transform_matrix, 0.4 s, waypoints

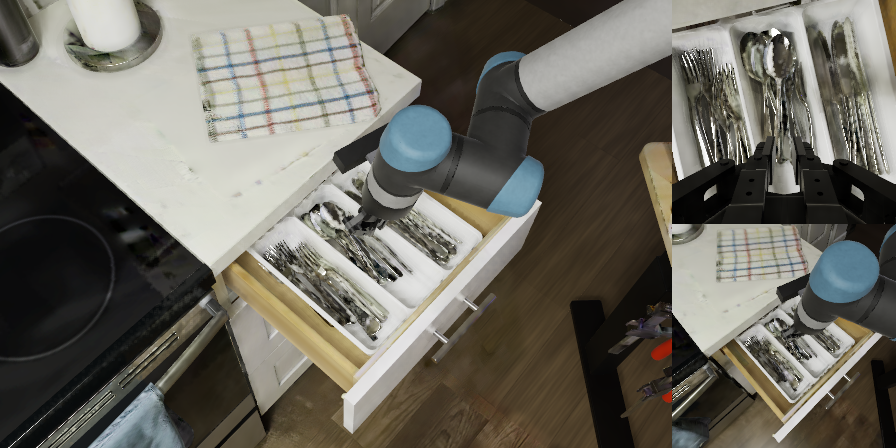R 654 -92 -26, 12 -19 -97, -84 -55 0, 15. Camera 715 465 877, 0 -52 -85, -100 1 -1
matrix: 0.535 -0.836 0.125 0.654 -0.813 -0.549 -0.194 -0.092 0.230 0.002 -0.973 -0.026; gripper: 0.015

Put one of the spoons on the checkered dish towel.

matrix: 0.524 -0.842 0.126 0.662 -0.819 -0.539 -0.198 -0.095 0.235 0.001 -0.972 -0.063
